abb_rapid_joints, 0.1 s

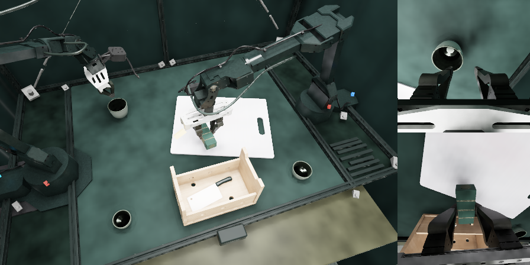R joints 2 22 -5 1 75 87, -36 -15 82, 0 1 -100, 11 -99 -1, 34. L joints 55 -10 36 -11 54 47, 234 250 96, 6 -23 -97, 97 23 1, 40. Camera -461 150 705, 56 -19 -81, -31 -95 1
T_ROB_R: MoveAbsJ [1.9,21.6,-4.8,1.3,75.1,87.0], vmax, fine, tool0;
T_ROB_R: g_MoveTo 34.1;
T_ROB_L: MoveAbsJ [55.3,-9.6,35.9,-11.1,54.1,46.7], vmax, fine, tool0;
T_ROB_L: g_MoveTo 40.4;

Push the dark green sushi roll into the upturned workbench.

T_ROB_R: MoveAbsJ [4.9,20.2,-8.6,1.0,77.1,92.1], vmax, fine, tool0;
T_ROB_R: g_MoveTo 27.9;
T_ROB_L: g_MoveTo 39.3;
